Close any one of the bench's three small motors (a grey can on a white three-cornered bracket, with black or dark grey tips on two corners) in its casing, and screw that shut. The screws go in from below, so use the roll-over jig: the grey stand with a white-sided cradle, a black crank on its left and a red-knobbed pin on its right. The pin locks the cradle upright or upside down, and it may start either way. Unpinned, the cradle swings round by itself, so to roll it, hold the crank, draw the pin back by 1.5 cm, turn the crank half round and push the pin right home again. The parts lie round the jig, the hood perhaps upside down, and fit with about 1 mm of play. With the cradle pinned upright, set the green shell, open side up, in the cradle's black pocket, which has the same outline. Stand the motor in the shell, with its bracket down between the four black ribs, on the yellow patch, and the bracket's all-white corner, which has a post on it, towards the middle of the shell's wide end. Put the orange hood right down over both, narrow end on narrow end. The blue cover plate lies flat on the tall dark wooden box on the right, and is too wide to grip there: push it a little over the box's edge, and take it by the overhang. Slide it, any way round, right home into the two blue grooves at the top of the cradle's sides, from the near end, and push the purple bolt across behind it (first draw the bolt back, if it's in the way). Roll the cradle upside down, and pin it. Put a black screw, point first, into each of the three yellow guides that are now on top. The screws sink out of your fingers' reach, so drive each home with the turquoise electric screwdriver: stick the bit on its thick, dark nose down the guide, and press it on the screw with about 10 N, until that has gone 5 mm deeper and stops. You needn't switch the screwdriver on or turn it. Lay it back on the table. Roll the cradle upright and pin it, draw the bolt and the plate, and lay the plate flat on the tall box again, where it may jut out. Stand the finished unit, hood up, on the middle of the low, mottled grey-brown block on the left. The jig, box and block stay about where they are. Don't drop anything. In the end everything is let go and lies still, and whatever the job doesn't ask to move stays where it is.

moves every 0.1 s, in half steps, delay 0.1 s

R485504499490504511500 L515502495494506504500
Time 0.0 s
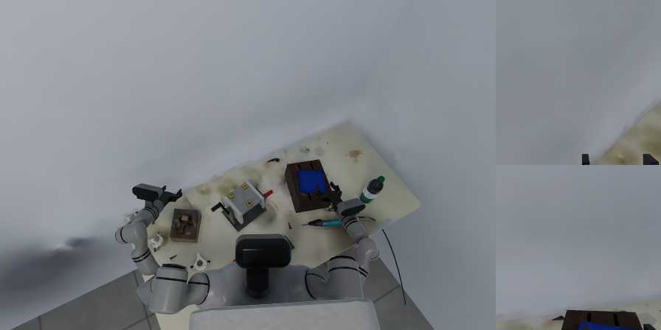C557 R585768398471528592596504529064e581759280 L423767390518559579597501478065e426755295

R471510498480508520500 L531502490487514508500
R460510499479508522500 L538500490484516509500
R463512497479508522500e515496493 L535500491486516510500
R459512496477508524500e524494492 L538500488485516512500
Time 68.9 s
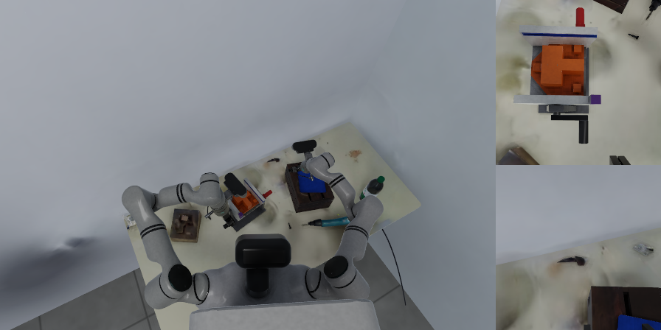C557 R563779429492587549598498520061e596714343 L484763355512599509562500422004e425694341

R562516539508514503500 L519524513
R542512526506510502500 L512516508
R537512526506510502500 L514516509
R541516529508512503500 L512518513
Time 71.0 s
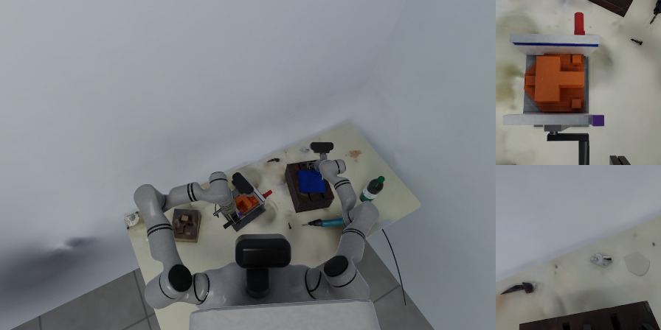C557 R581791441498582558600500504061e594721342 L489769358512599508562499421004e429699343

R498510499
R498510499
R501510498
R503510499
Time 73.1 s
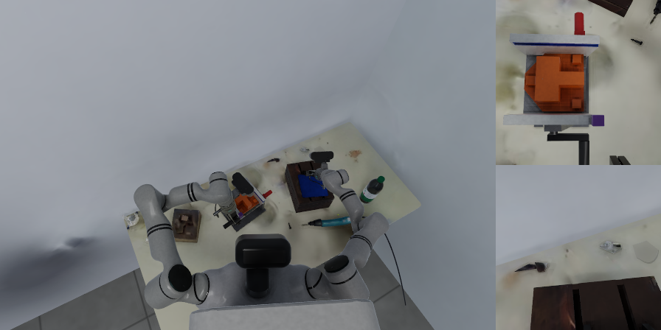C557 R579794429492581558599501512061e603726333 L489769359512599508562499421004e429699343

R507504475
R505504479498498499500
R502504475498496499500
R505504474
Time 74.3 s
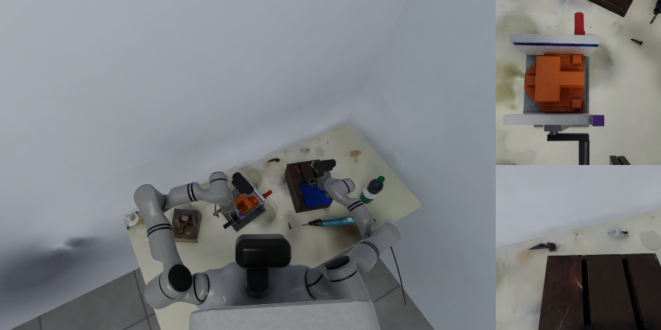C557 R579794419489582557598500519061e610727325 L489769359512599508562499421004e429699343

R504504495
R504504495
R504504495
R504504495
R503504497
R503504497
R503464497500504506500
R502426494502506513500
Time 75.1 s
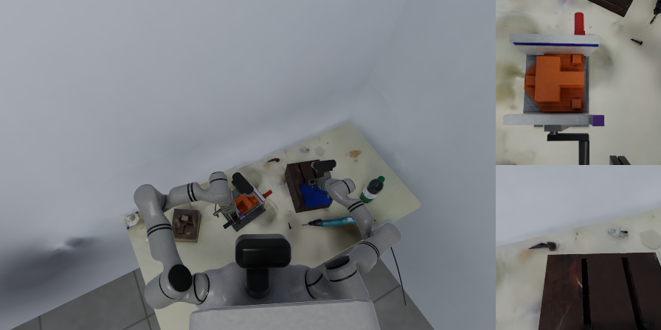C557 R579793418488583555598502518061e612726324 L489769359512599508562499421004e429699343

R500428494506510524500
R502460484506512532500
R505484474505514534500
R502484477507516534500
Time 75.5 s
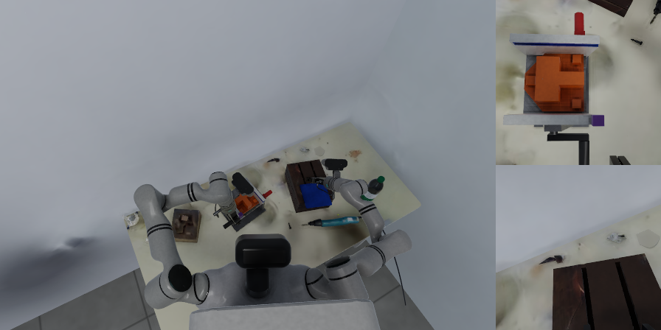C557 R580783414477577559597522510061e617726316 L489769359512599508562499421004e429699343

R501488473506516536493
R500490470506514536493
R501492466504514536481
R499492466506516536485
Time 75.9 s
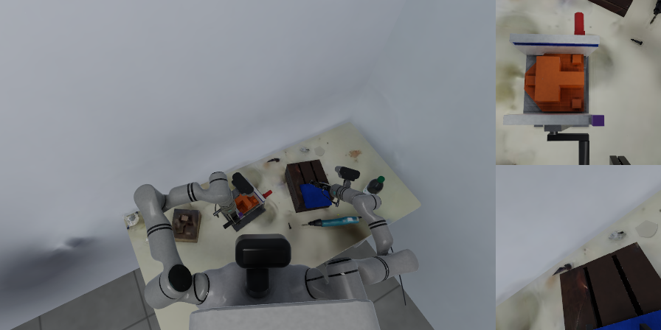C557 R580782407465569564589545500050e619731303 L489769359512599508562499421004e429699343

R502494465506516536478e486542427
R503498463506516536486
R501498462504518537485
R503498463504518537492
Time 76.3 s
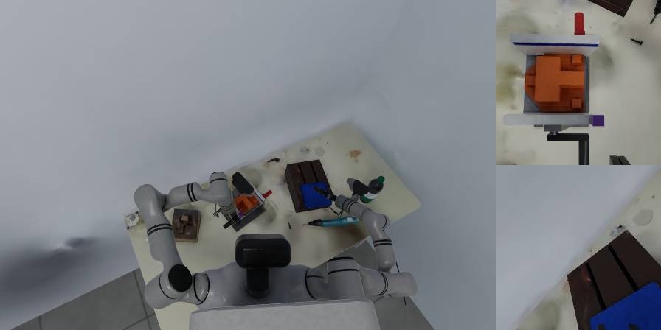C557 R581782398455555571572569492025e614739287 L489769359512599508562499421004e429699343

R506498466506516536494
R506502464506518536500
R506504466504518537500
R506506466504518537500
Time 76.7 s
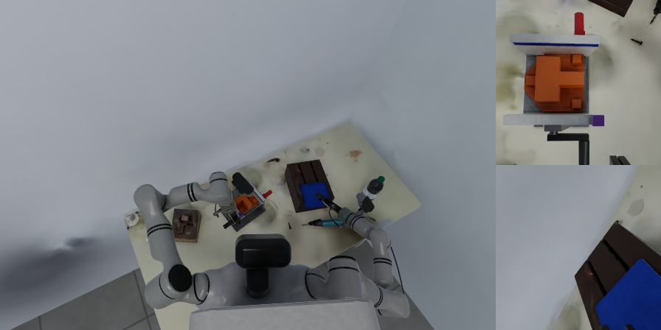C557 R581783390451543576554583488021e608745277 L489769359512599508562499421004e429699343

R507506469504518536500
R506508472504518536500
R507504487503512522500
R506504489503510520500
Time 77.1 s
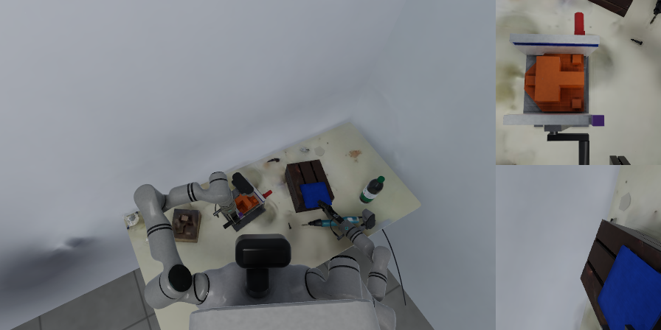C557 R582785384451531582533593485021e599749271 L489769359512599508562499421004e429699343

R506502489505510521500
R505510487501512522500
R504502495502508511500
R508502496503506510500
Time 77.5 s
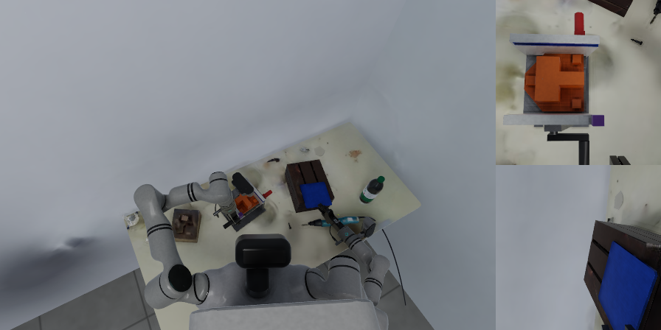C557 R582786381452523585521597485021e594752269 L489769359512599508562499421004e429699343

R508502496502508513500
R506506494501510515500
R505504491504508514500
R506504494502508511500
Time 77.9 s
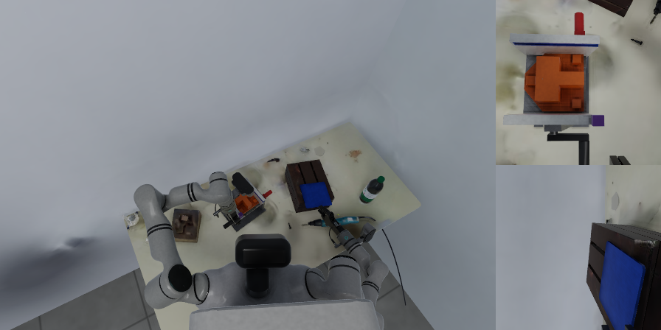C557 R583787379454518587510598486021e592753269 L489769359512599508562499421004e429699343

R504500499502506507500
R505500504
R505500504
R504498506
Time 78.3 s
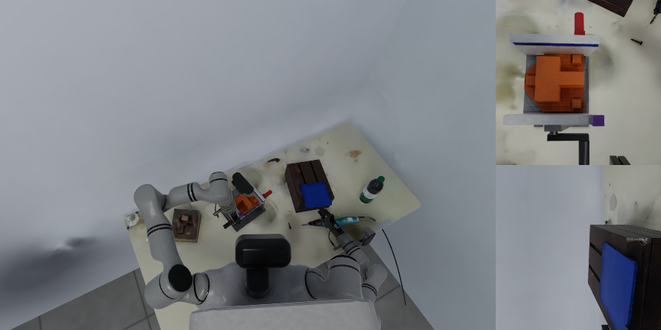C557 R583788379455516588506599486021e590753268 L489769359512599508562499421004e429699343

R504498506
R505498504
R503498503
hold
hold
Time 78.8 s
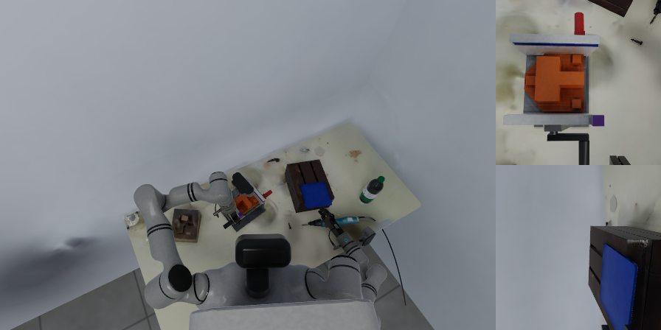C557 R583787379456516588507599486021e589754271 L489769359512599508562499421004e429699343

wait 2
R495518509511500504500
R488536515520502509500
R483528511512502513500
R483510519509500510500
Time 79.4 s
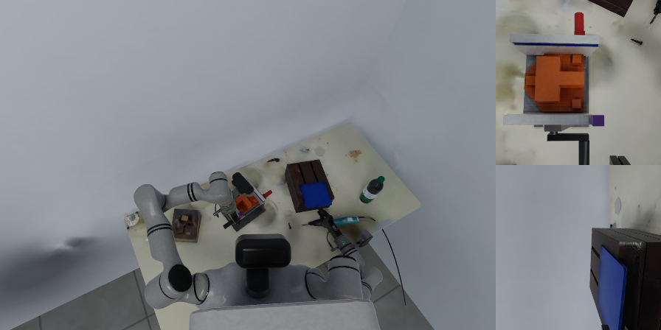C557 R582793381456505590503600496021e589756278 L489769359512599508562499421004e429699343

R488510523509500503500
R484510522507500505500
R487502519
R490500518
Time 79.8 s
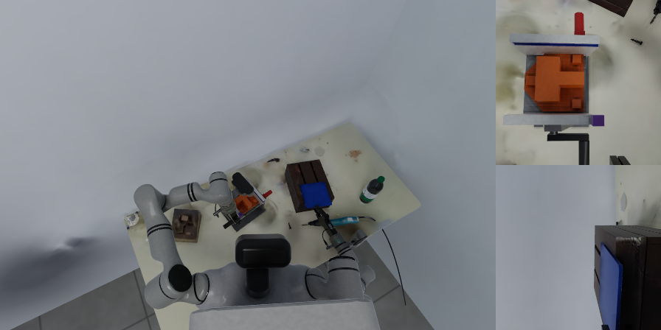C557 R579794385457501590501600500021e588758284 L489769359512599508562499421004e429699343

R493500514
R495500513
R495500513e510498508
R493500514e510496508
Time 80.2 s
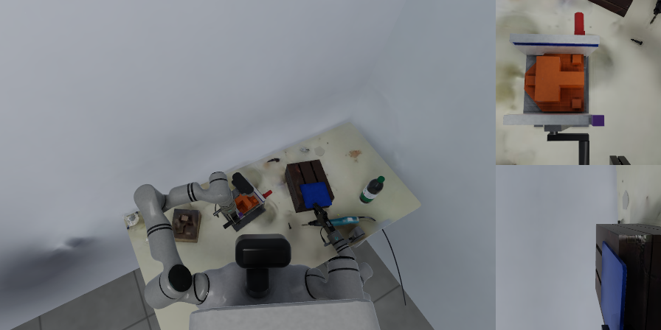C557 R578794388457500590500600500021e588758285 L489769359512599508562499421004e429699343

R499500510
R501500504500500500479
R499502502500498500479
R500502500500498500490
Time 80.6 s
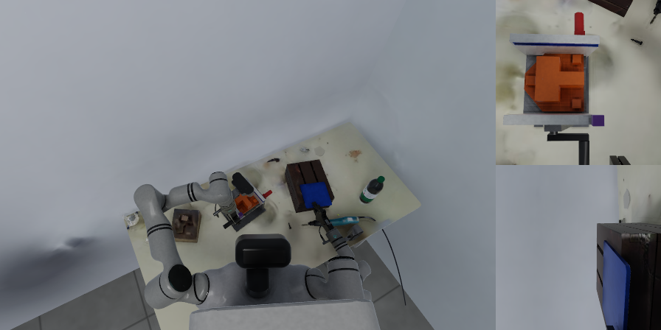C557 R577794389457500590500600500004e589757286 L489769359512599508562499421004e429699343

hold
hold
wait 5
R483474488500496500497
R467448473502490501497
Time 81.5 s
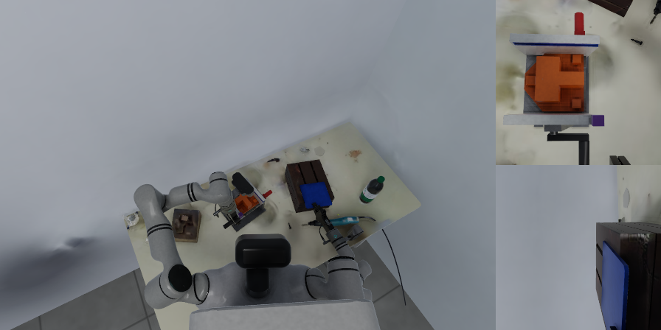C557 R576792389455500589500600499004e589757284 L489769359512599508562499421004e429699343

R455456460503486499497
R450478455501486498497
R445484453500486500497
R461488467500490500497
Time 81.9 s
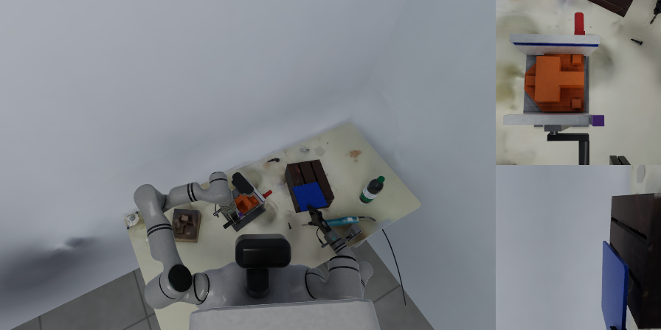C557 R566785380446500584500600501004e587756275 L489769359512599508562499421004e429699343

R461492467500490500497e501492473
R451492459502490501497e501490468
R448490454502488501497
R468492470500492500497
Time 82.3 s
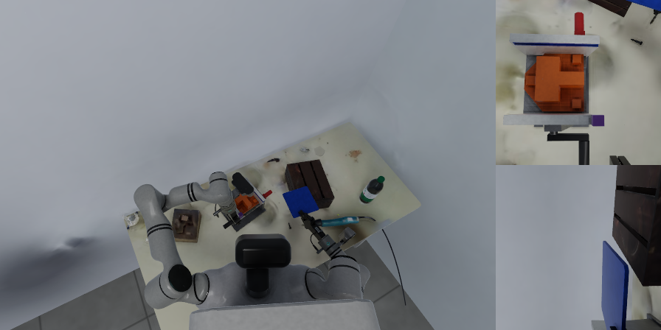C557 R556784372439499579500600501004e586755269 L489769359512599508562499421004e429699343

R463494468500492500497
R451494459500490500497
R440494453501488503497
R460494469501492503497
